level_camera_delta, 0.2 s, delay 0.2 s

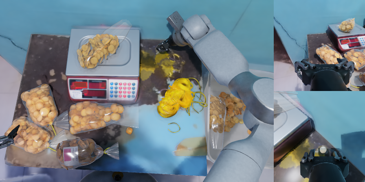R 111 949 566, -29 90 33, 74 -1 67, 51. L -462 834 190, 20 57 80, 97 0 -24, 102. Camera 992, 0 94 34, 100 0 0

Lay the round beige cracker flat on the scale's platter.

R499508503499504501499
